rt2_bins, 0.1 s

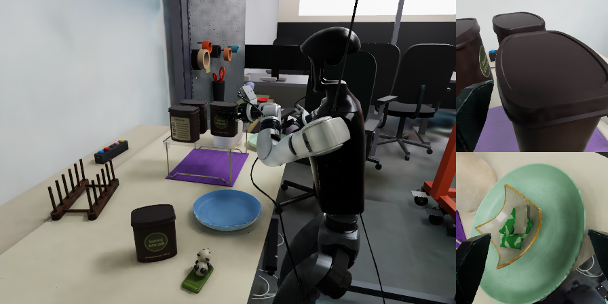R 190 -470 62, 83 -11 -55, -45 -71 -53, 85. L 352 -143 220, 96 -24 -15, -25 -97 -3, 85. Camera -10 859 506, 31 -87 -38, -94 -34 0

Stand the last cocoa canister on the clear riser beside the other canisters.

0 128 128 128 128 128 128 0 128 129 138 128 127 128 0
